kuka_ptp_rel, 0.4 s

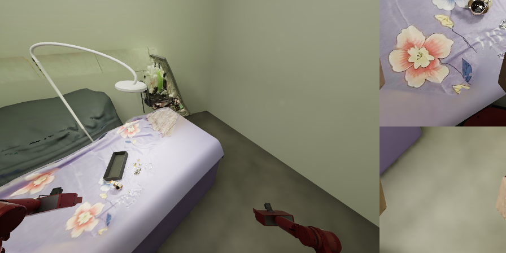R joints 119 -77 -85 -77 19 53 -9, 518 -402 -19, 52 2 -85, 0 -100 -2, 74. L joints 45 82 -82 -121 -4 120 -22, 466 495 236, 39 9 -92, 23 -97 0, 74. Base. Head 0 40. Camera 269 1 809, 76 1 -65, 1 -100 0

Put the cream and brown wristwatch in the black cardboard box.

SET_base({forward 18.8, left 6.8, turn_left -1.96})
